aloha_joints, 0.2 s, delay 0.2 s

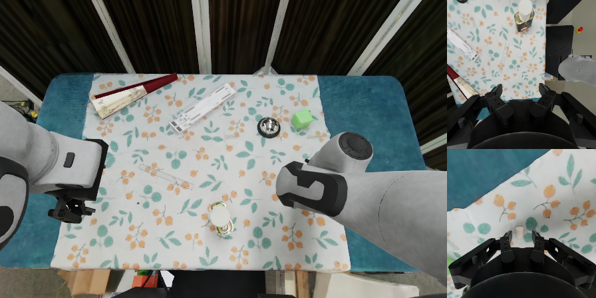R joints 10 14 -12 -149 10 161 61, 431 -278 33, -2 1 -100, -89 46 2, 48. L joints -1 -40 1 -153 -1 113 46, 336 245 312, 1 -2 -100, -100 1 -1, 85. Camera 230 -17 820, 37 0 -93, 4 -100 1
[-0.013, -0.702, 0.011, -2.667, -0.017, 1.975, 0.795, 1.00, 0.170, 0.242, -0.202, -2.598, 0.181, 2.810, 1.062, 0.56]

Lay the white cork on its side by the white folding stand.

[-0.013, -0.702, 0.011, -2.667, -0.017, 1.975, 0.795, 1.00, 0.167, 0.270, -0.197, -2.594, 0.188, 2.853, 1.058, 0.05]
